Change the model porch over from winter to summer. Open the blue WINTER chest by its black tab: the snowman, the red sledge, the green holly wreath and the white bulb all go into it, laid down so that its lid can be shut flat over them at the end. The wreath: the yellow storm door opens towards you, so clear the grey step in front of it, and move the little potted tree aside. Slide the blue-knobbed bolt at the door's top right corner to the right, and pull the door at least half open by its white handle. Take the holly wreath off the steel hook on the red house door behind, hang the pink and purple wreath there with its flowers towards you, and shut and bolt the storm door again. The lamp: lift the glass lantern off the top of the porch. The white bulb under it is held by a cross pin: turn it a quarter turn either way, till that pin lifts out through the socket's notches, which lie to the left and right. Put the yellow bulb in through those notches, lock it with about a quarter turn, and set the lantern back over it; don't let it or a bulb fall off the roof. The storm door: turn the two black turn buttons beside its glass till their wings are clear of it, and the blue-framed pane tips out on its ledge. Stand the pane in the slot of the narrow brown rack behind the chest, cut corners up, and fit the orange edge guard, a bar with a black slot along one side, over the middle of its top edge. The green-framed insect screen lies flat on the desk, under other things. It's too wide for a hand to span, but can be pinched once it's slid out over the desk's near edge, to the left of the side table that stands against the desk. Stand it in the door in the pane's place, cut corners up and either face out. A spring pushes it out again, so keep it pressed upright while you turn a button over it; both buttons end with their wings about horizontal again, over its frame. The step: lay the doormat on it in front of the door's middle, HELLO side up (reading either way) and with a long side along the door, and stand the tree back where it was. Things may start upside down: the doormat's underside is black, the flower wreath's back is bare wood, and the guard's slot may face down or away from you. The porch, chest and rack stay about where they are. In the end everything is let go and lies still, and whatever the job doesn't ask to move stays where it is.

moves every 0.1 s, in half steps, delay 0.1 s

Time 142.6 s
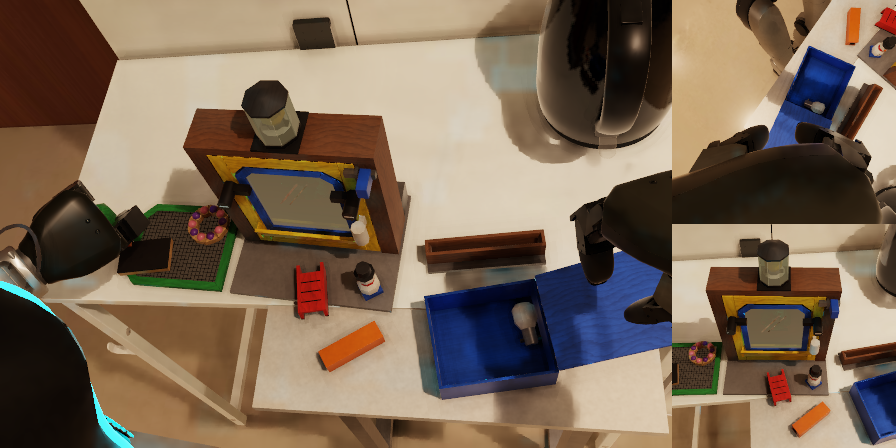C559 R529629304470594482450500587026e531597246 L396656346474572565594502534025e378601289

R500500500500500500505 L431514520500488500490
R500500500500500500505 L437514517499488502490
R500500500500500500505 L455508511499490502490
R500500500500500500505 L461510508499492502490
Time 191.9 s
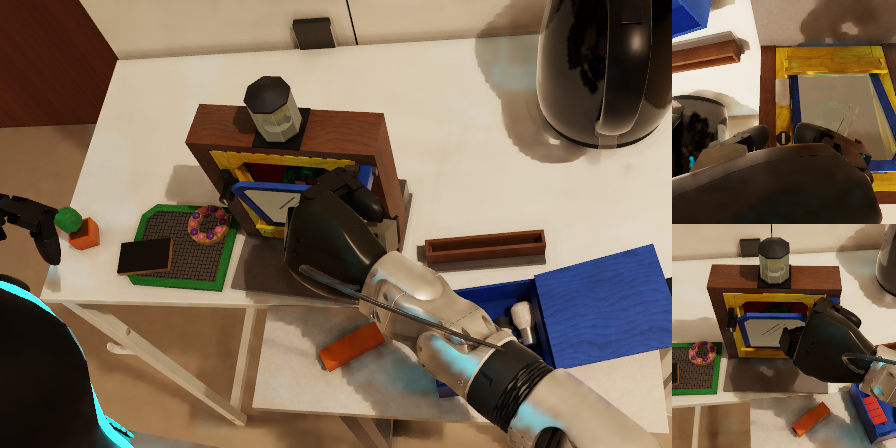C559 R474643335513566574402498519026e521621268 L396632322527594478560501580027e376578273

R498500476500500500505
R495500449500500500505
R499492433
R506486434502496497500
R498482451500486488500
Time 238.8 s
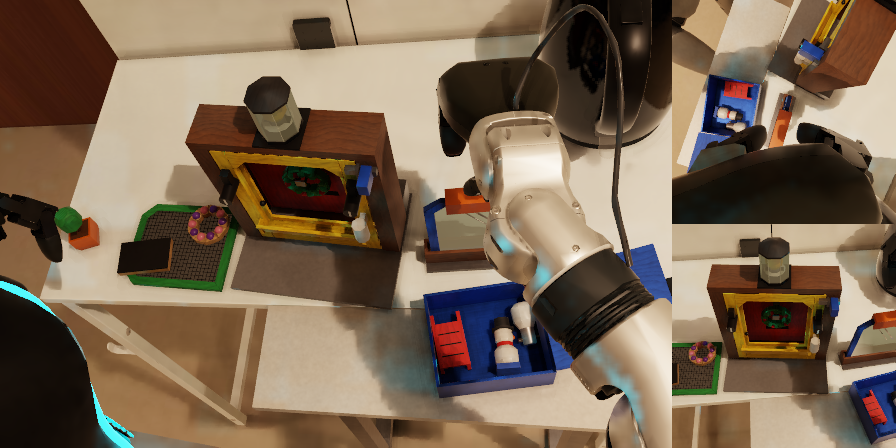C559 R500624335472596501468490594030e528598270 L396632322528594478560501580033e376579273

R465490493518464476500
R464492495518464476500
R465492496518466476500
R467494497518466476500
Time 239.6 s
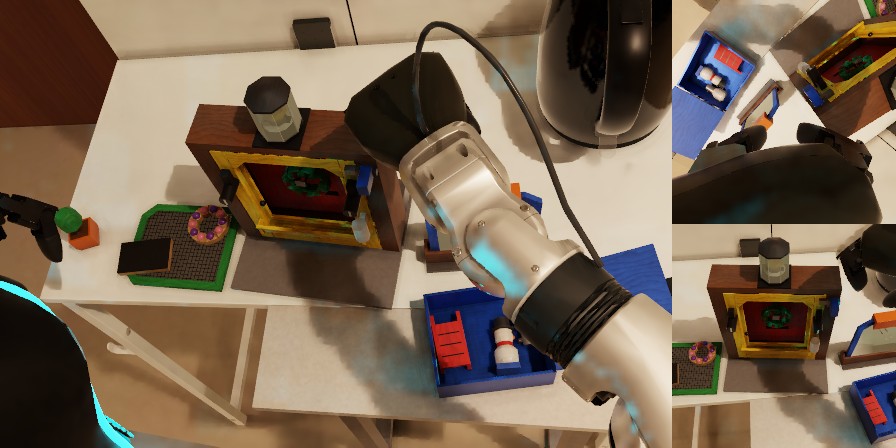C559 R489622333497598517428486568030e527596271 L396632322528594478560501580033e376579273

R470504496517464478500
R470506496517464478500
R471510495517464478500
R471512495517464478500
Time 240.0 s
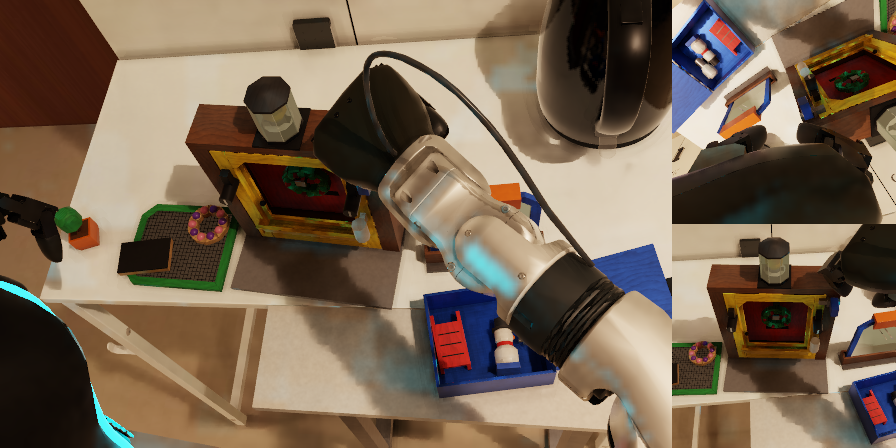C559 R485622332506596529414490550030e527596271 L396632322528594478560501580033e376579273

R472514493516466479500
R476516493514468483500
R482514492511474485500
R486516492509478489500
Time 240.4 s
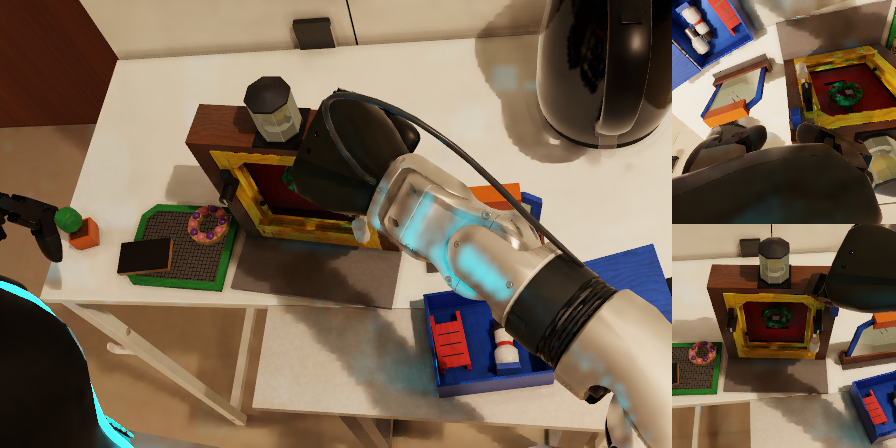C559 R481624331510591540405496532030e527596272 L396632322528594478560501580033e376579273

R488516493508482491500
R486518492508482493500
R487518490508482493500
R489514491505486496500
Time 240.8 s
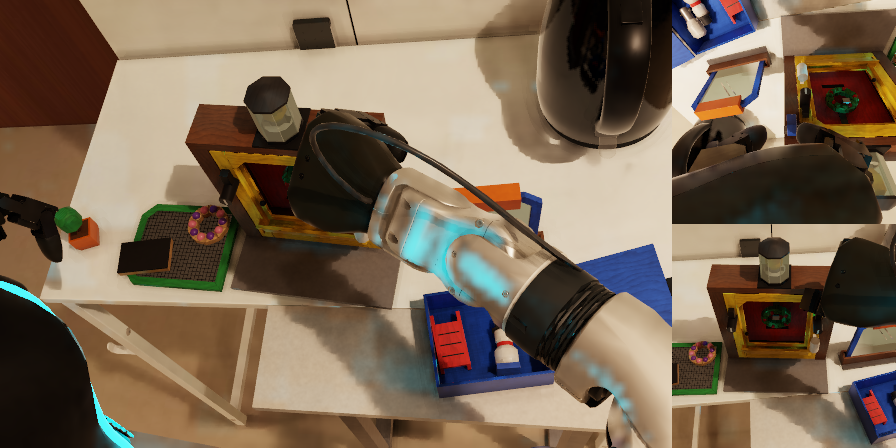C559 R480626331511587547403500522030e527596272 L396632322528594478560501580033e376579273

R492510493501492498500
R496508495
R496506495
R496506495
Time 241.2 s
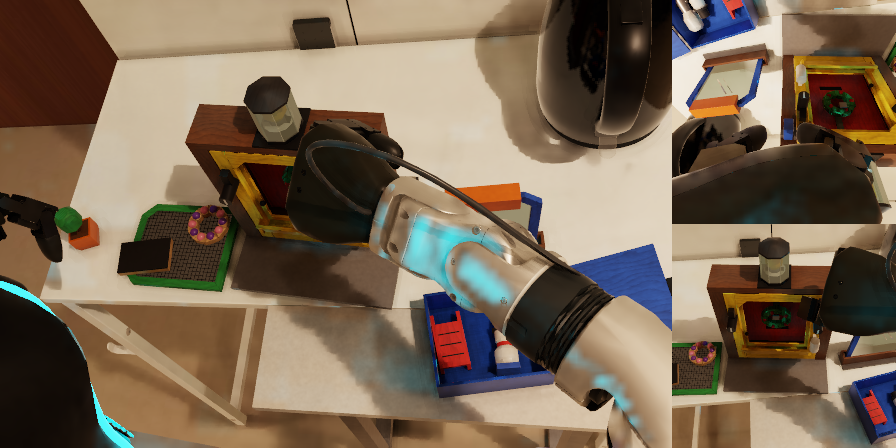C559 R480626330511586549402501519030e527597271 L396632322528594478560501580033e376579273

R496506495
R497506498
hold
hold
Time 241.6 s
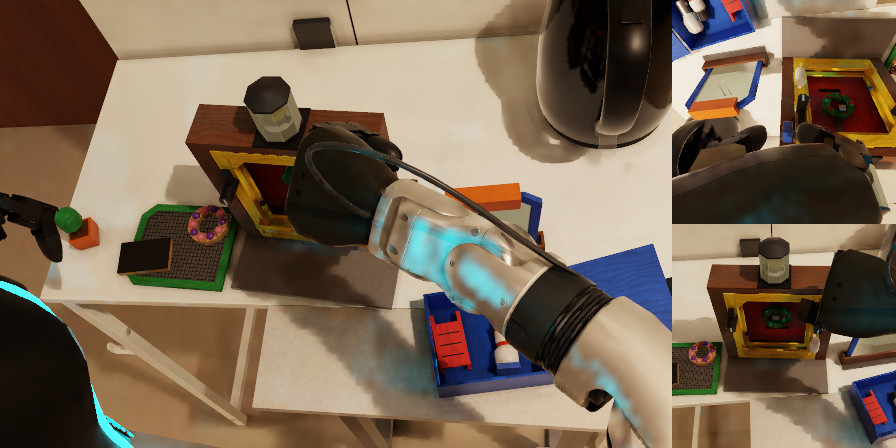C559 R479627330510587548402501519030e527597272 L396632322528594478560501580033e376579273

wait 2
R501508505
R502514508
R505518512
R506512510
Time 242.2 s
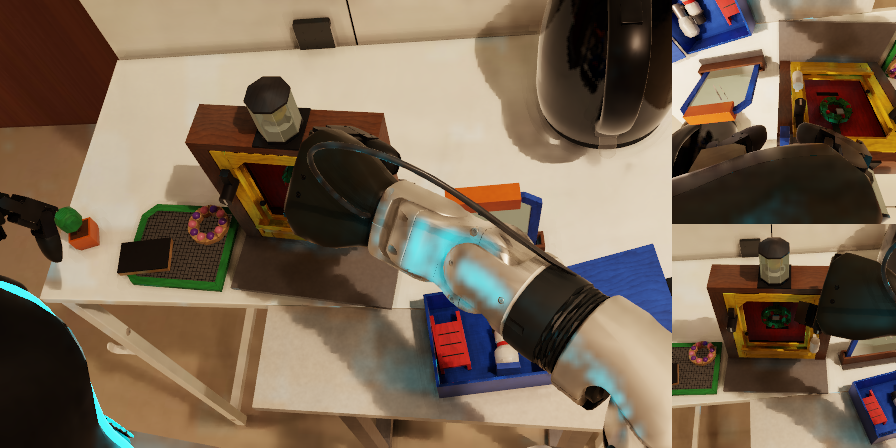C559 R479629330509588547402500518030e527598272 L396632322528594478560501580033e376579273

R506510510
R504512509
R503514511
R503512511
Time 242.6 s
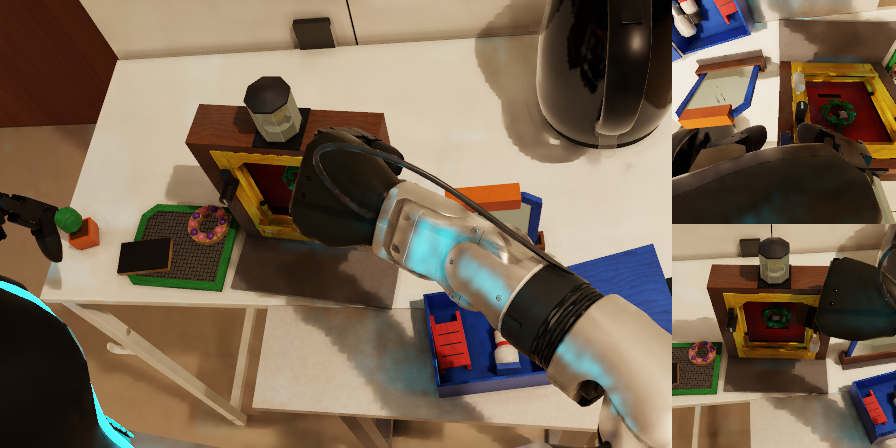C559 R479632332509588547402500518030e526599273 L396632322528594478560501580033e376579273

R505506507
R504502505
R503498502501502498495
R503498502501502498495
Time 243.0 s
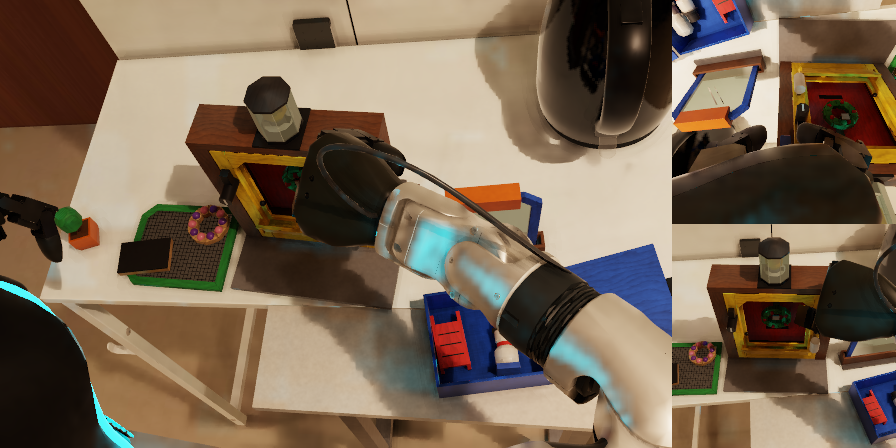C559 R479633332509588547402500518029e526600273 L396632322528594478560501580033e376579273

R502498501501502498493
R502498504501502498493
R501498503501500498493
R502498501500500500493
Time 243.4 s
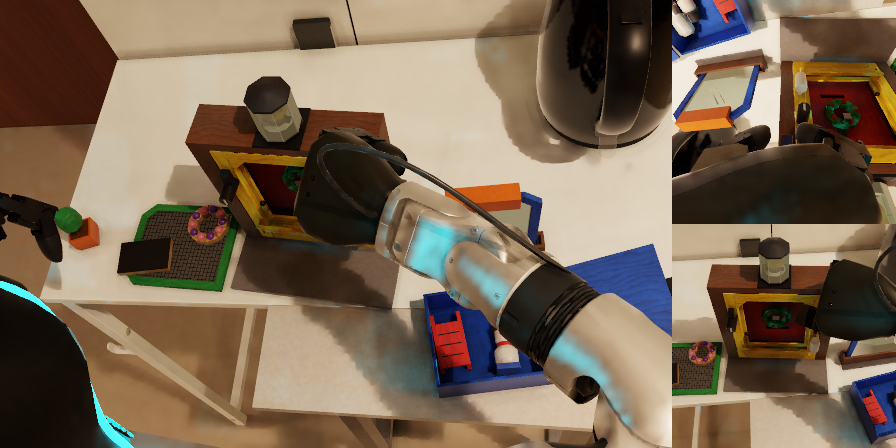C559 R480633333510588547402501519023e526600273 L396632322528594478560501580033e376579273

R500498500500500500493
R500498500500500500493
R500498500500500500493
R500498500500500500494
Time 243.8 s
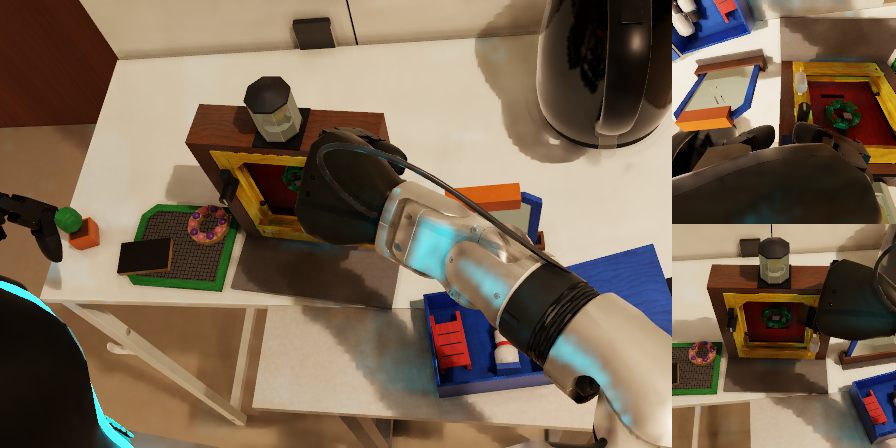C559 R480633333510588547402501519015e526600273 L396632322528594478560501580033e376579273

R500500500500500500495
R500500500500500500495
R500500500500500500495
R500500500500500500495
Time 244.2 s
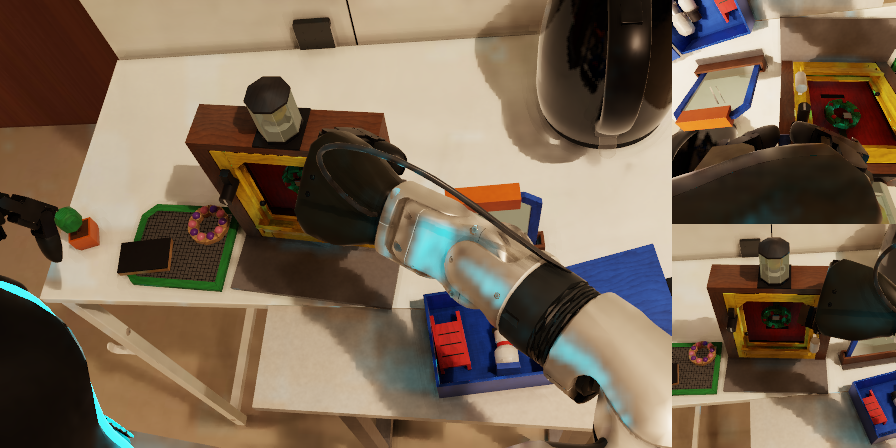C559 R480633333510588547402501519009e526600274 L396632322528594478560501580033e376579273

R500500500500500500495
R500500500500500500495
R500500500500500500507
hold
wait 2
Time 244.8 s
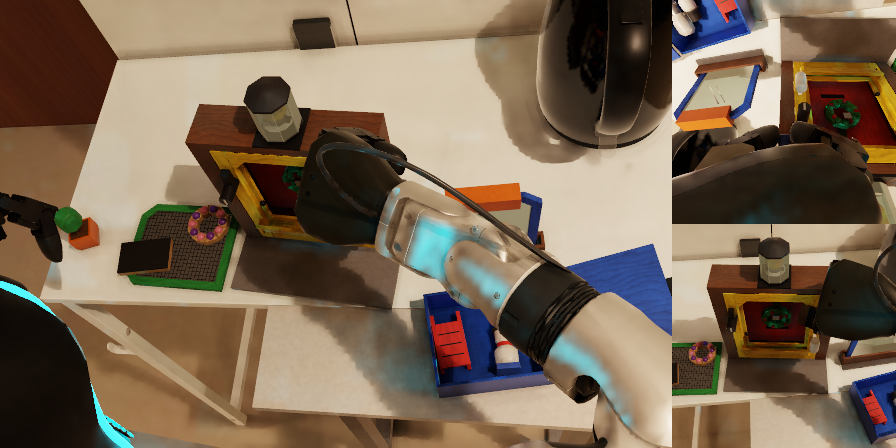C559 R480633333510588547402501519009e526600273 L396632322528594478560501580033e376579273

R507500500
R513500498
R514500496
R514500496
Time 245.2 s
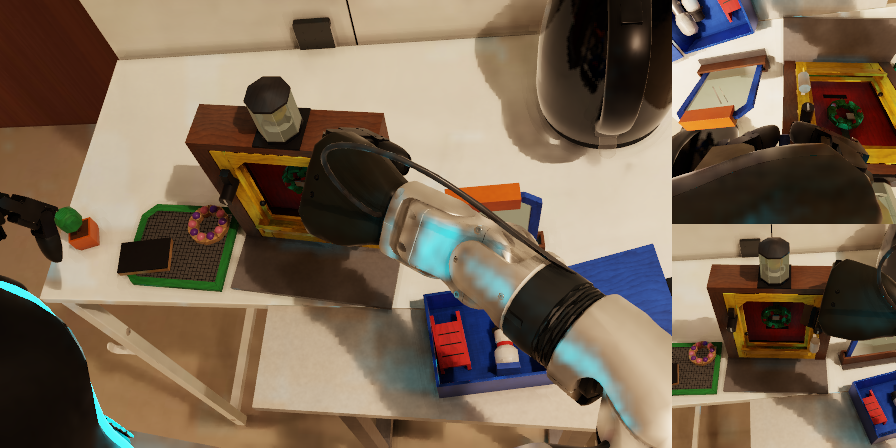C559 R481633332511588547402502519009e526599273 L396632322528594478560501580033e376579273

R514500496
R515500495
R509500496
R505500499
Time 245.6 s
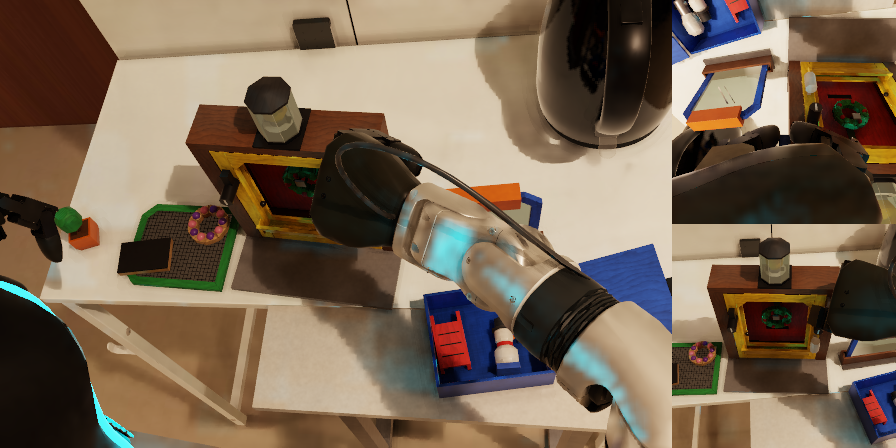C559 R483633332510588547402501519009e527599271 L396632322528594478560501580033e376579273

R504500500502500501532
R503500499502500501532
R503500499500500500523
R502502501500500500516
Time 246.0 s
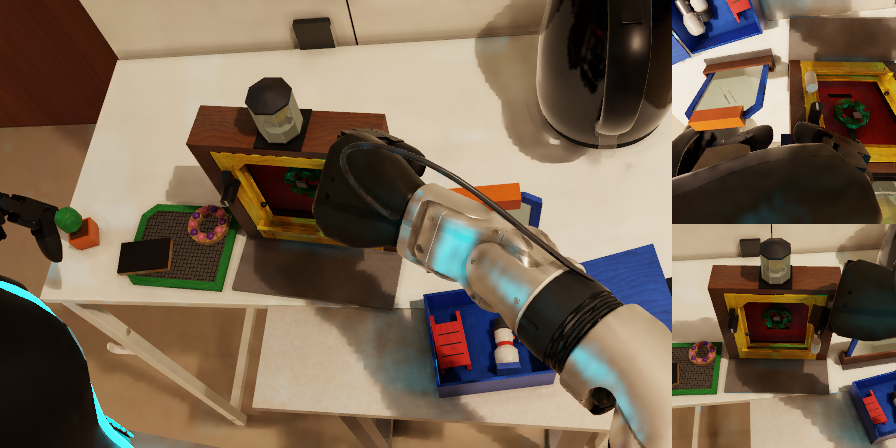C559 R484633332510587547402501519024e527599271 L396632322528594478560501580033e376579273

R502502501500500500511
R500500500500500500508
R498500499500500500507
R499502497500500500506
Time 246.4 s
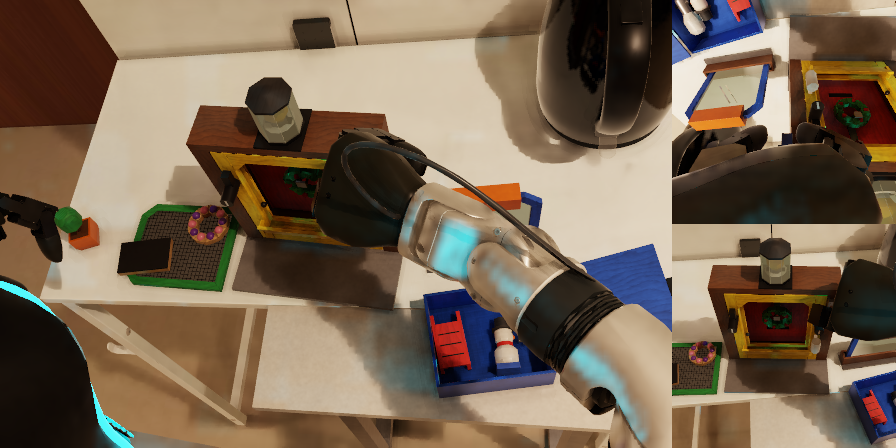C559 R484633332510587548402501519029e527599271 L396632322528594478560501580033e376579273

R500502500500500500506
R500500500500500500505
R498500499500500500505
R498500499500500500505
R498500499500500500505
R500500500500500500505
R500500500500500500505
R498500483 L517518519500502500513
R495500465497502501500 L532536537500500500513
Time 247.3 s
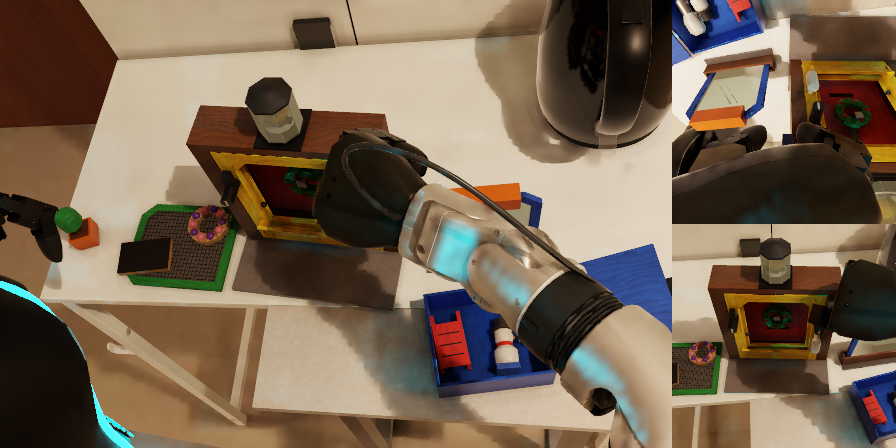C559 R484633331510587547402501519030e528599270 L397633322528593477560501580033e375581274

R493498457 L538542547502500501510
R506494466494506506500 L536538550502498504518
R521496475489512512500 L536540553502500504517
R531496478485518514500 L538542554504500505514
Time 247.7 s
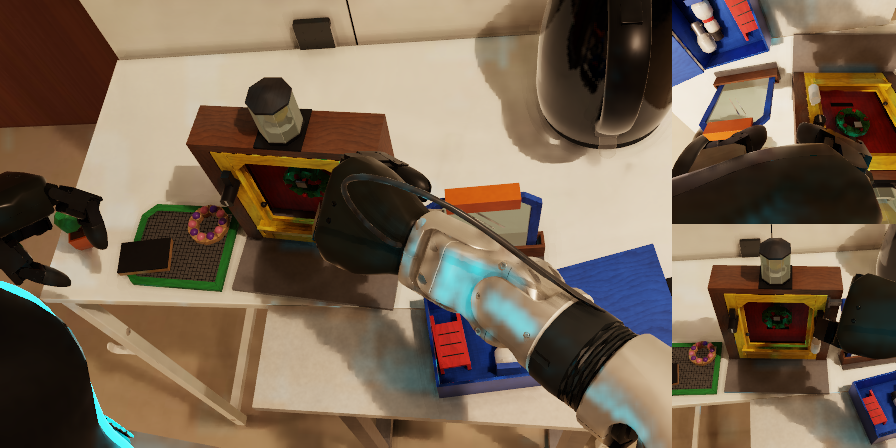C559 R486633325511589544403500524030e529597265 L405642330529592476560502580043e375590281

R531496478482518515500 L537542556504500505520
R533496479482518515500 L537542556504498505518
R533498479482518515500 L538542559504500505515
R533500479481518517496 L536542558504500505514
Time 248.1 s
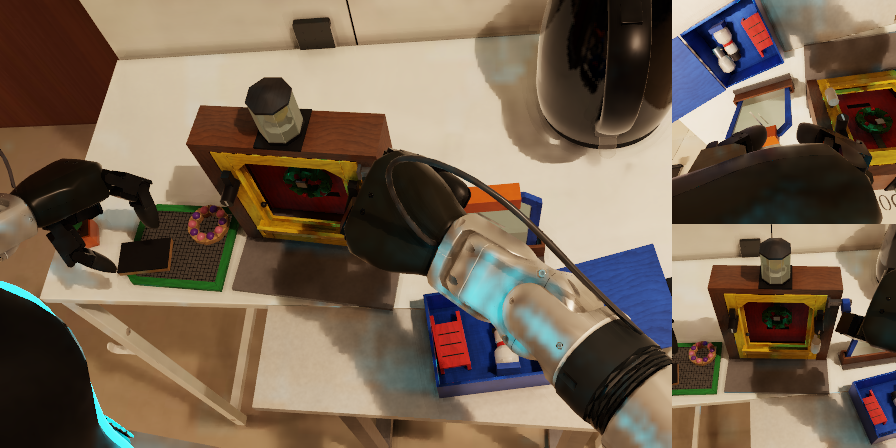C559 R492632321509594533407496536030e531594260 L413650339529593476560501580055e378601289

R534498480481518517500 L537544556502500504511
R534498480481518517500 L536542553502500504509
R542498478479522516500 L536540553502500504507
R546498476477524519500 L538540554504500505506
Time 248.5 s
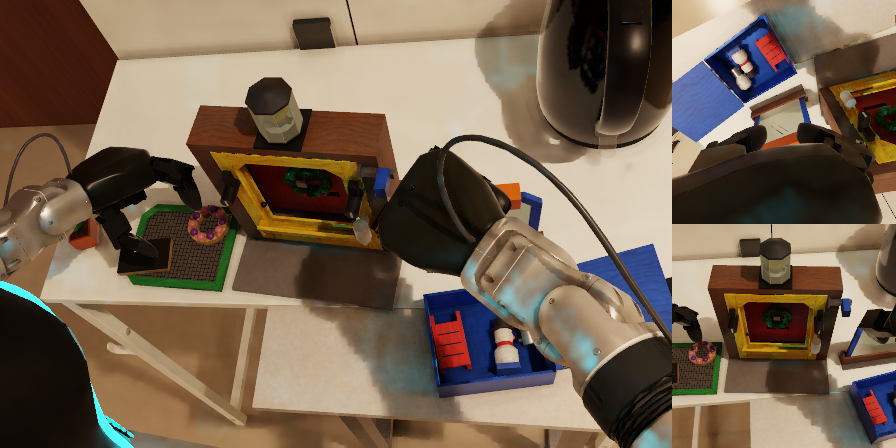C559 R498631318504597522412493547030e531591255 L421659348529593476560502580062e386610297

R536500481482518515500 L524528542504500505505
R539500481481520517500 L508512526504500505505
R548498477477524519500 L502496513503502502505
R560498472472530521500 L508492507503504499505
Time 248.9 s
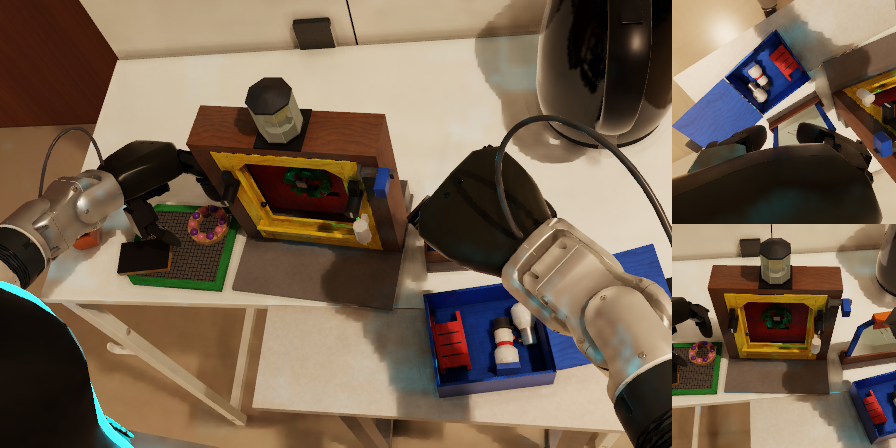C559 R506630314497599511419491559030e531588251 L422664353527594477557503582062e393614301

R558498471471530523500 L514490504503506499500
R557500468471530523500 L516490505503504499500
R557500468474530522500 L516490505503504499500
R540500479482520515500 L510494503
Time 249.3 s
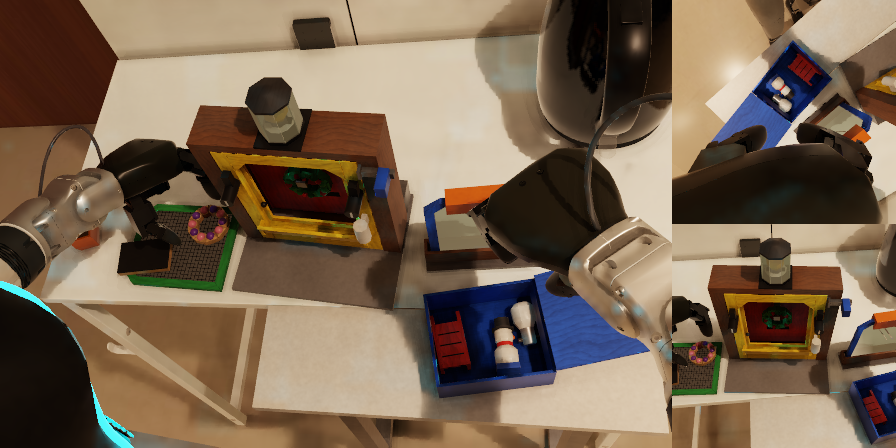C559 R516630309486599495432494573030e530586248 L423663353527594477558503581063e393614301

R535498483485518514500 L506496501
R535498483485518514500 L504498500
R536500481485518514500
R529500486488514509500
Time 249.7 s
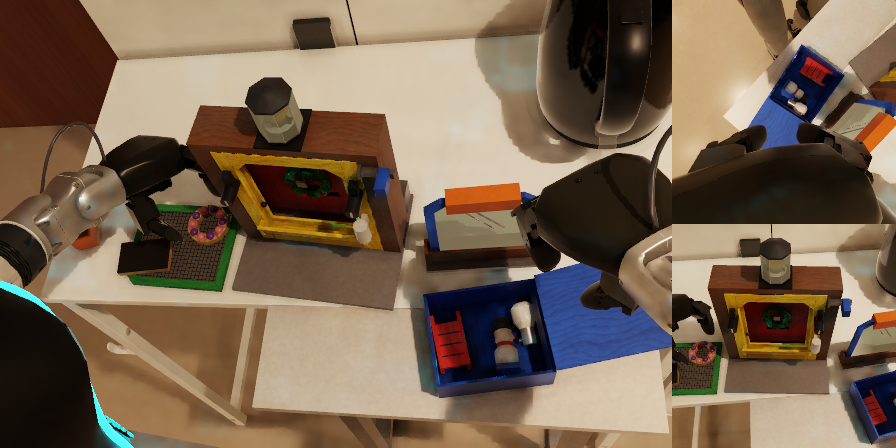C559 R522630307479597488440496580030e530586248 L424663353527594478559502581063e394614301

R523498488491512508500
R522498490491512508500
R520500489492512509500
R520500489492512507500
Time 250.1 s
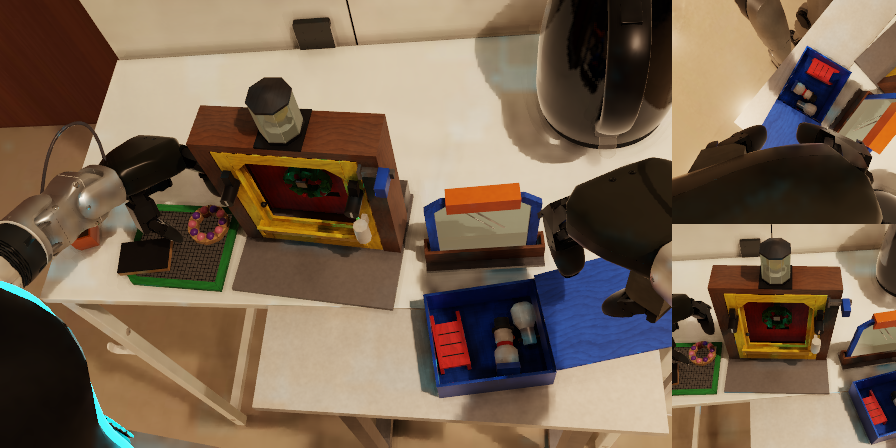C559 R525629306475595485445499583030e530586248 L424663353527594478559502581063e394614301

R519500490492510507500
R521498491493510508500
R516498493496508507500
R510500494498506503500
